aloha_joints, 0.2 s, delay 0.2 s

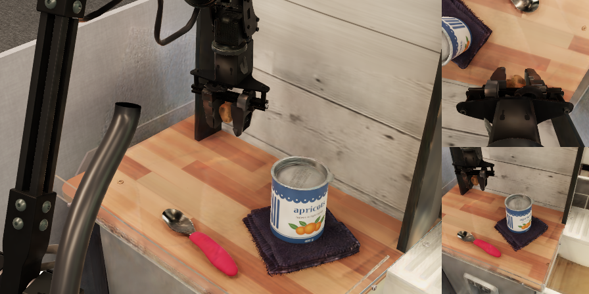R joints 23 25 0 0 64 3, 348 149 104, 1 0 -100, -34 94 -1, 24. Camera -148 -392 549, 56 62 -55, 75 -67 0
[0.396, 0.433, 0.008, 0.004, 1.120, 0.045, 0.48]

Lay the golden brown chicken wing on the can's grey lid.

[0.153, 0.270, 0.200, 0.000, 1.101, -0.169, 0.37]
